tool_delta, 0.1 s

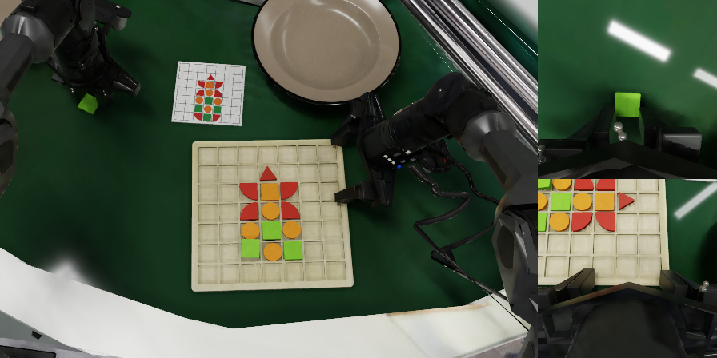R 151 844 351, -50 86 -2, -4 0 100, 76. L -219 849 463, -2 100 -1, -92 -2 38, 24. Camera 865, 5 93 36, 100 -5 0

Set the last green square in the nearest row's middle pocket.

R492492515504499502499 L497488474501494492488
